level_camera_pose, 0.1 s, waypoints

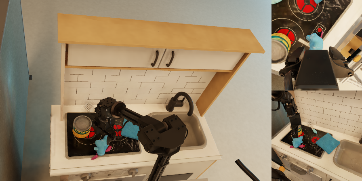R 74 789 455, 11 99 -10, 72 -15 -67, 51. Camera 879, 18 75 64, 97 -23 0
R519697364511599490572485433051

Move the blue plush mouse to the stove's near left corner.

R519697363513599489572483433051
